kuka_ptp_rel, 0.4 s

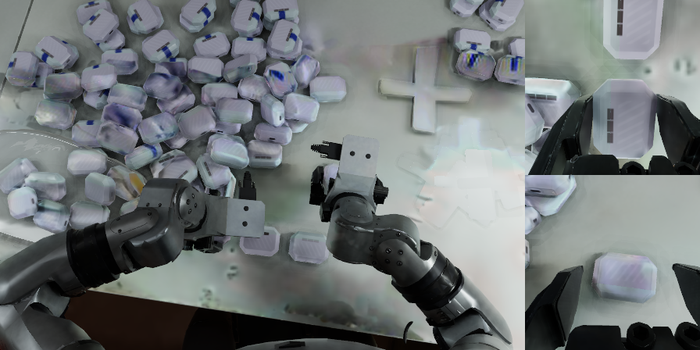R joints -20 -27 28 -23 85 36 -82, 278 -123 49, 63 -15 -76, -23 -97 0, 67. L joints -54 51 -63 -27 -4 59 -60, 211 68 38, -5 -26 -97, -98 18 0, 43. Camera 83 15 732, 28 -2 -96, -8 -100 0

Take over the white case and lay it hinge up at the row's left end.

R: PTP_REL {A1 -0.51, A2 1.74, A3 0.31, A4 1.40, A5 -1.03, A6 -1.24, A7 -1.83}
R: GRIP(68.2)
L: PTP_REL {A1 0.41, A2 -0.15, A3 -0.23, A4 0.55, A5 0.19, A6 -0.57, A7 0.39}
L: GRIP(0.0)
